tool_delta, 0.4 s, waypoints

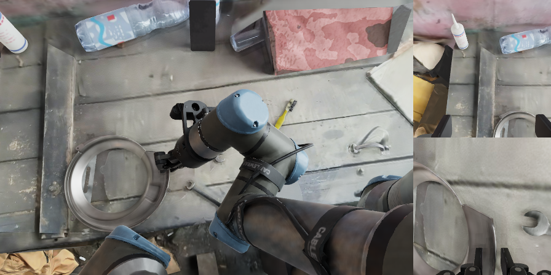R -91 719 150, -51 85 -11, 83 52 18, 23. L -353 311 181, -12 87 48, 99 4 16, 88. Camera 753, 0 95 30, 100 0 0

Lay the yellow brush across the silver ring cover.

R500499479500500500500
